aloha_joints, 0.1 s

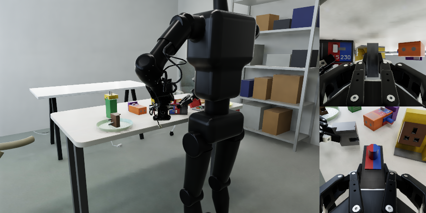R joints 53 -19 -24 98 -112 -14 -36, 289 0 54, 51 64 -57, 78 -62 0, 45. L joints 8 34 -30 -96 -34 -18 -15, 274 149 53, 75 -50 -42, 55 83 -1, 22. Camera -728 878 369, 79 -57 -23, -59 -81 0
[0.139, 0.586, -0.518, -1.680, -0.594, -0.319, -0.257, 0.25, 0.920, -0.326, -0.427, 1.706, -1.959, -0.242, -0.631, 0.51]

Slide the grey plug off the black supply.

[0.136, 0.642, -0.598, -1.657, -0.715, -0.351, -0.255, 0.00, 0.902, -0.338, -0.409, 1.706, -1.970, -0.237, -0.619, 0.00]
